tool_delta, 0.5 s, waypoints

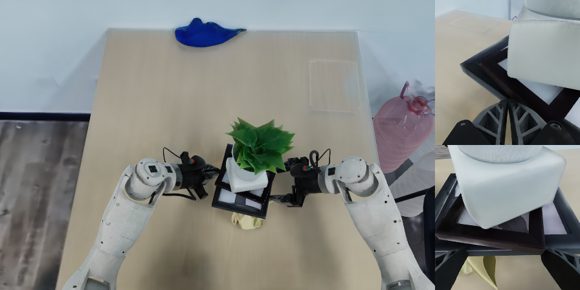R 162 1067 416, -76 63 17, 23 1 97, 80. L -13 1064 455, 74 58 33, 41 -1 -91, 0. Camera 1194, -1 89 46, 100 1 0

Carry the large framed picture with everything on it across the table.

R496498481499504500500 L529533530491503503500
